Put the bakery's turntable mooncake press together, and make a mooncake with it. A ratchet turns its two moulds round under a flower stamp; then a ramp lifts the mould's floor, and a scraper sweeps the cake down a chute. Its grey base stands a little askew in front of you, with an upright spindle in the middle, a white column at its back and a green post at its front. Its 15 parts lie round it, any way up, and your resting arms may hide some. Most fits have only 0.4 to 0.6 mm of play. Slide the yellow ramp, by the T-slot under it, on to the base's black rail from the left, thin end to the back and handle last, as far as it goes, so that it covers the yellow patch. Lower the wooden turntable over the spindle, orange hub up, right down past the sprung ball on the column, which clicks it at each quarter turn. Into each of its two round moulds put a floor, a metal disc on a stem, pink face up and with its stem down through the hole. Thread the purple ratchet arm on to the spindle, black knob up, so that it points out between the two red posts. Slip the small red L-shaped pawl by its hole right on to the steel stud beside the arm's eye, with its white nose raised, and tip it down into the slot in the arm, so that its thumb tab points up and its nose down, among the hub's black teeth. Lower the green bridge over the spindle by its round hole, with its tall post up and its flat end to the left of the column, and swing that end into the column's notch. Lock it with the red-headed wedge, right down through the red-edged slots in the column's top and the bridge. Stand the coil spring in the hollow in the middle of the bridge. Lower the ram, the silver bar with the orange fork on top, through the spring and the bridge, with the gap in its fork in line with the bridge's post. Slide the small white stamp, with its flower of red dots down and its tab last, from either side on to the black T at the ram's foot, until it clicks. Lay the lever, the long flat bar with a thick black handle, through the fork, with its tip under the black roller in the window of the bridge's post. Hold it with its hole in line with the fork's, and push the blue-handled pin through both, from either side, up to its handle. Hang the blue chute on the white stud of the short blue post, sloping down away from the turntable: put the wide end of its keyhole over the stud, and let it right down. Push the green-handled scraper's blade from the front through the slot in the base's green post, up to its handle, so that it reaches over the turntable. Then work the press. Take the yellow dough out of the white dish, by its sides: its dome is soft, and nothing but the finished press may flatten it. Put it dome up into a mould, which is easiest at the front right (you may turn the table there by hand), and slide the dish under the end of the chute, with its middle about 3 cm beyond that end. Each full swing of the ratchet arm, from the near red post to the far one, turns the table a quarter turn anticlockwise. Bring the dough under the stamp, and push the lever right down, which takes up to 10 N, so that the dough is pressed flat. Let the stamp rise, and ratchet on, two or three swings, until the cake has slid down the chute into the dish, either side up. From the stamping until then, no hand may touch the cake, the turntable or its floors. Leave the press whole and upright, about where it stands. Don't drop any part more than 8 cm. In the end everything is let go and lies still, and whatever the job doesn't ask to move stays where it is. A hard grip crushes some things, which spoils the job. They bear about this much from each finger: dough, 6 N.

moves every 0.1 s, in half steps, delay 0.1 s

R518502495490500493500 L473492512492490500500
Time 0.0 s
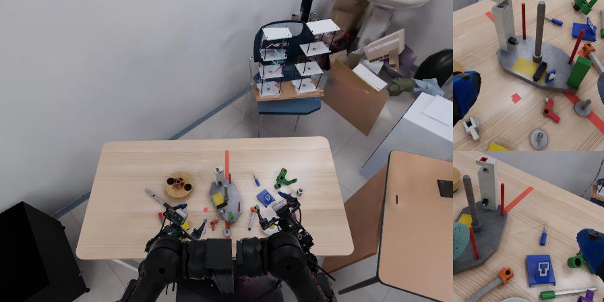C559 R533748351455530584585486550094e560719252 L465758339559539571577497437093e424718251

R537506490481500487500 L448484525484482501500
R537506488481500485500 L448482527486484503500
R537508486481498485500 L450482525486486503500
R541508484477498485500 L442480529484482503500
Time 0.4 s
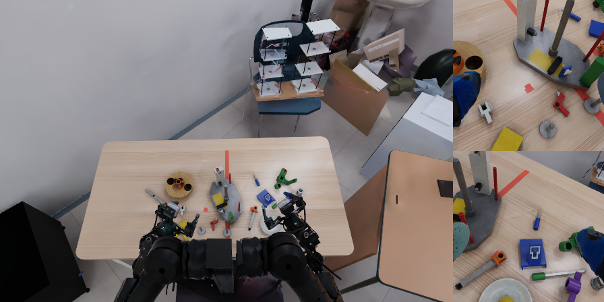C559 R539749350459542581585486551094e563716252 L456756342551547572584490447093e422717252

R537506488481500485500 L448478529488484503500
R535506488481498483500e538460508 L450478529486484503500
R539508486477498483500e541454512 L442478531482482503500
R537508488479498485500 L448478527488484503500
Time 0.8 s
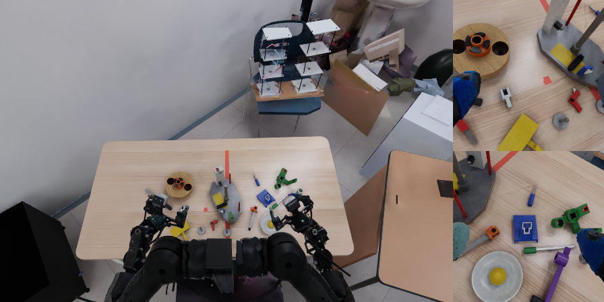C559 R546750348463556574584485553094e568710253 L445753347541556572591484461093e418717256

R537508486479498485500 L448482527488484503500
R541508486477498483500 L440484529482480503500
R535506488481498485500 L444480529486484505500
R537506488481498485500 L446480529486484503500
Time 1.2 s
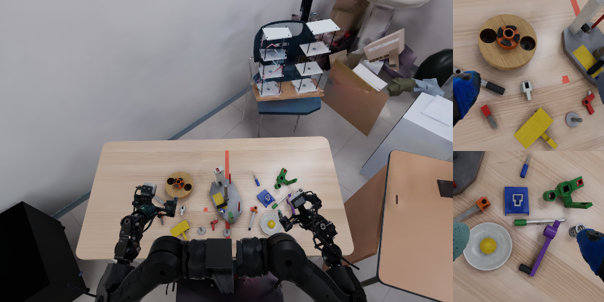C559 R554750346470569565582484555094e573704255 L434749353531565570595481475093e413715262

R539506488479500485500e521470515 L446484527484482501500
R537506490481500487500e521472517 L448482527486484503500
R521506491488498491500 L471488514492492502500
R510506495494500496500 L477490513494494502500
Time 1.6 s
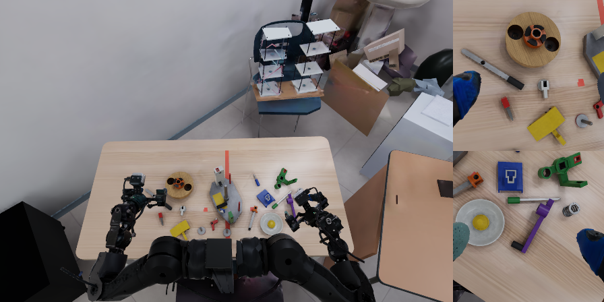C559 R560751344475579557580484557094e576700257 L424746357522572566597480488093e408712270

R504506496 L477494511492492502500
R502504498 L475492513492492502500e499508522
R502504498 L484496507492494500500e503514520
R502504498 L487496509496496500500
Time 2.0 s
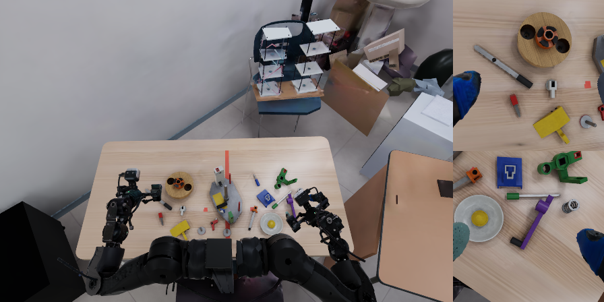C559 R560751344476579556580484558094e577700257 L420744359518575563598480495093e406711273

R502504498 L488498505496496502500
L488498505494496502500
L490496505494498500500e503512516
L490498505494498500500e505516516
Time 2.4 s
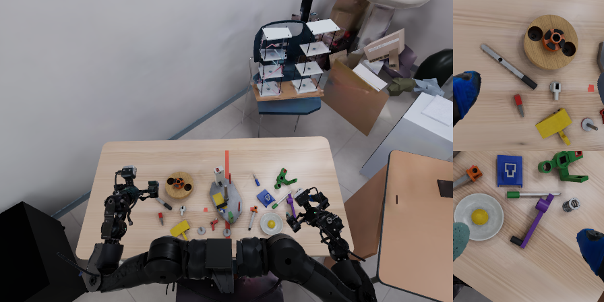C559 R560751344476580555580484558094e577700257 L416744361516577561598480500093e406711276

L496498504
hold
hold
hold
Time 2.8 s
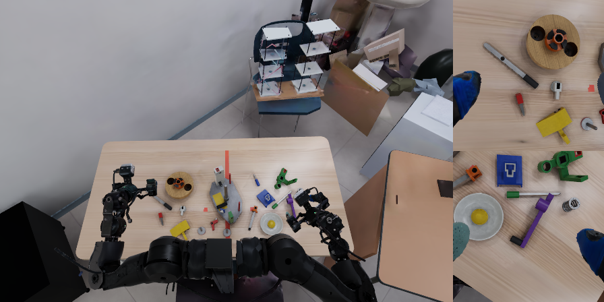C559 R561752344476580555580484558094e577700258 L415743361516578560598480501093e407713277

hold
L515522483498496500491
L528542466498492500491
L541552456496490498495
L526528473498494500500
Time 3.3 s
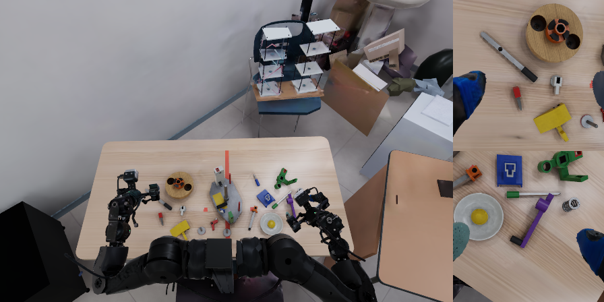C559 R561752344476580555580484558094e577700258 L418749357513579560598480506085e409716274

L526528473498496500491
L528540466498490500491
L541554452494490496495
L530532470496496498500
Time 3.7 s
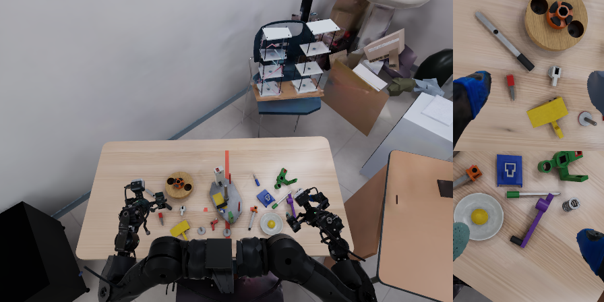C559 R561752344476580555580484558094e577700258 L423756351508580559597481513076e413719267

L528532470496496498491
L528540466498490500491
L541556452494490496495
L530532470496496498500
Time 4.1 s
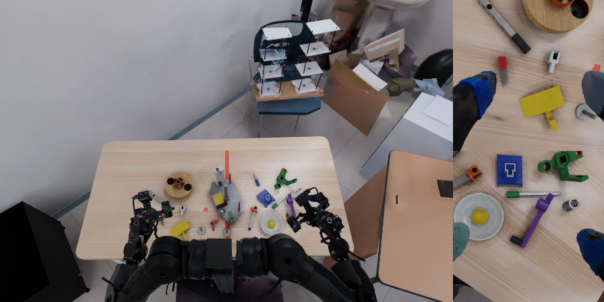C559 R561752344476580555580484558094e577700258 L429764344505581558596481519067e418721261

L528532470496494498491
L530540464498490500491
L543554450492490496495
L528532470496494496500
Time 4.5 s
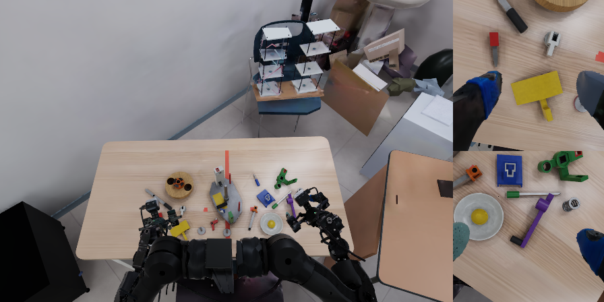C559 R561752344476580555580484558094e577700258 L434772337502582557595481525059e423722256

L526532471496494498491e533506478
L528542464498490500491
L541554452494490494495
L524536467494494498500
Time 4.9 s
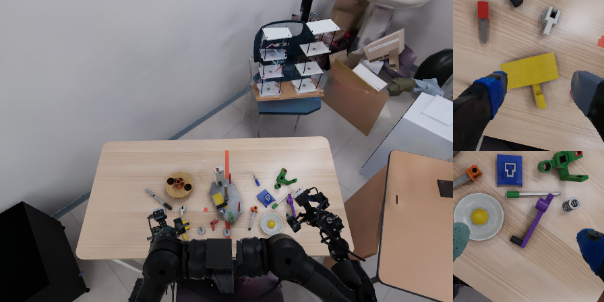C559 R561752344476580555580484558094e577700258 L440779331500583556593480530050e430723251

L522534467494492500486
L524538465498490500486e547502479
L530546458494492496493e551502477
L524536467494492498500
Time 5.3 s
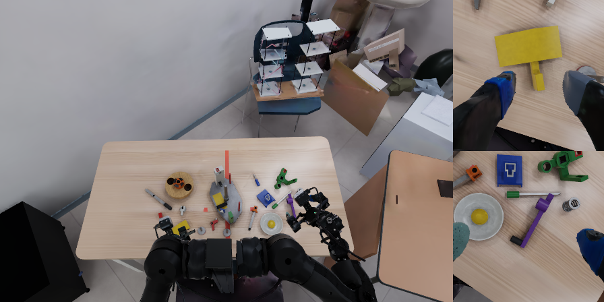C559 R561752344476580555580484558094e577700258 L445787325497584554591481536037e437724247

L513520481
L511520489
L508522492500498500500
L511524491498496498500
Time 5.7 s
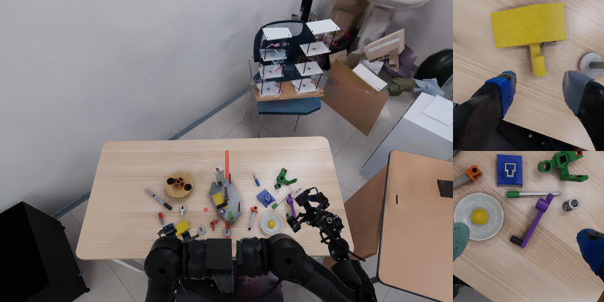C559 R561752344476580555580484558094e577700258 L447792321495585552590481539037e442724246

L508518496
L508516496
L508514496
L508514496498498500500
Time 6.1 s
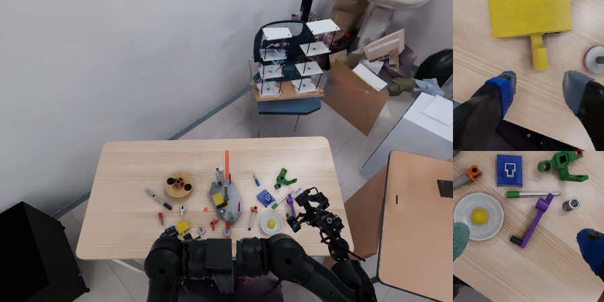C559 R561752344476580555580484558094e577700258 L449795320495586551589481541037e444725246

L506514498
L506508498
L502504498
hold
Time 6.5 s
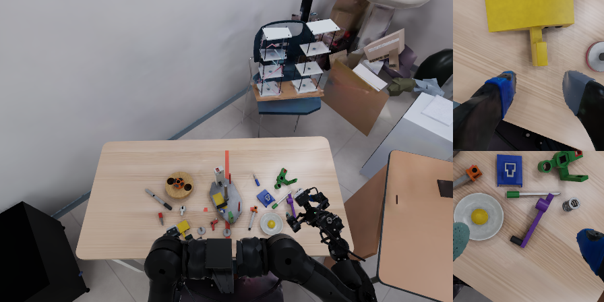C559 R561752344476580555580484558094e577700258 L450797320494586551589481542037e445726247

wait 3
L499512510500500498500
L499522518502500496500
L499518516
L497516510
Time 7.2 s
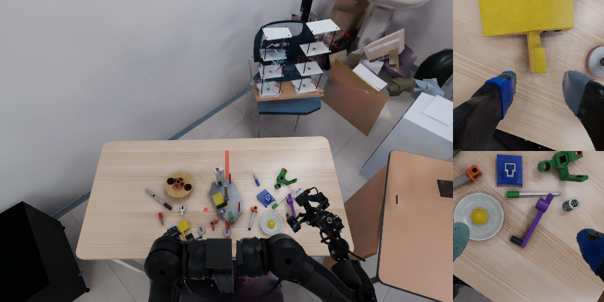C559 R561752344476580555580484558094e577700258 L450800322495586551589480541037e445728248

L495514510
L497514512
L497512510
L498510508
